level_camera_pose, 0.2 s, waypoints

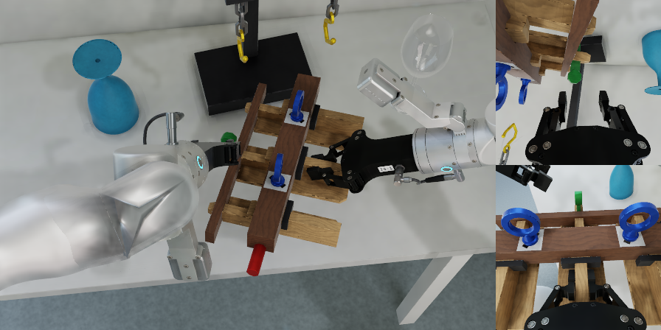R 97 833 419, -85 52 11, 25 21 94, 14. L -47 775 416, 17 79 58, -98 16 7, 39. Camera 1040, 0 89 45, 100 0 0
R524708355415552511525521594014 L488694354517579558402516507039

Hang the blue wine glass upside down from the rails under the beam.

R524707354417552521535518592000 L483696356525578557405532499040
